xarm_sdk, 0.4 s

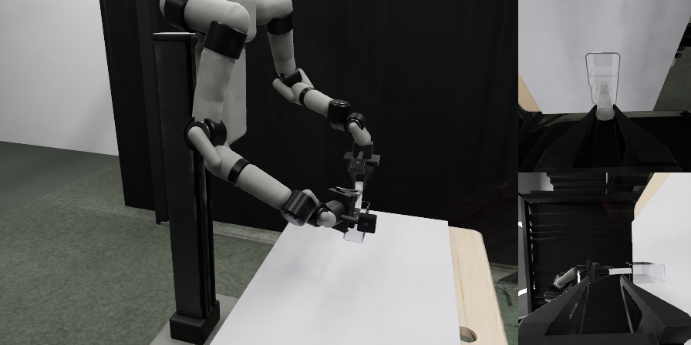R 436 -74 187, 45 89 0, -1 0 -100, 49. L 424 119 161, 0 2 -100, -100 3 1, 24. Base. Camera 521 -1133 644, -30 89 -34, 95 32 0
right.set_servo_cartesian([436.4, -73.6, 186.9, -90.0, 0.6, -27.0])
right.set_gripper_position(467)
left.set_servo_cartesian([424.0, 118.6, 161.2, 179.7, 0.9, -91.6])
left.set_gripper_position(231)
base.move(0.0, 0.0, 0.0)

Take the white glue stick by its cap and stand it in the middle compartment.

right.set_servo_cartesian([436.6, -73.7, 187.0, -90.1, 0.6, -27.1])
right.set_gripper_position(473)
left.set_servo_cartesian([423.3, 118.1, 122.5, 179.4, 0.5, -91.2])
left.set_gripper_position(208)
base.move(-0.1, 0.0, 0.0)
